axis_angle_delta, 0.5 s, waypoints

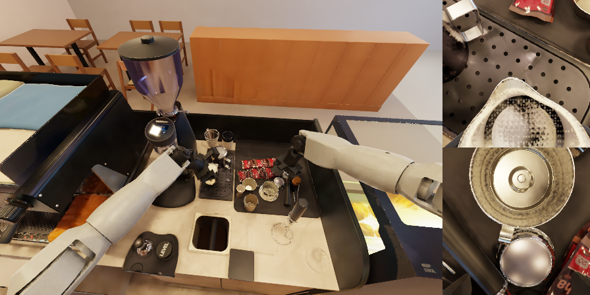R 624 -222 94, -14 18 -97, 79 62 0, 65. L 627 112 129, 24 -52 -82, -90 -43 1, 69. Base. Camera 157 62 822, 67 0 -75, 0 -100 0

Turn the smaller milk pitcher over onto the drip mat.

right position: 0.5 0.1 0.4; rotation: 0.54 -0.71 -0.45 0.8; gripper: 6.6
left position: 0.1 0.5 -4.4; rotation: 0.99 0.11 -0.06 1.4; gripper: 5.6
base: 0.0 0.0 0.0
